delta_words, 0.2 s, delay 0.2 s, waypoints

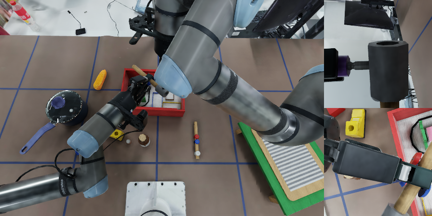R 13 433 261, -6 97 -24, 28 25 93, 17. L -43 490 301, 55 21 81, -9 98 -19, 23. Camera 788, 1 93 36, 100 -1 0

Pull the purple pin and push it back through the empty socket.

R left 2 down 8 near 4 tipaway 0 close 17 L right 0 tipaway 0 close 23
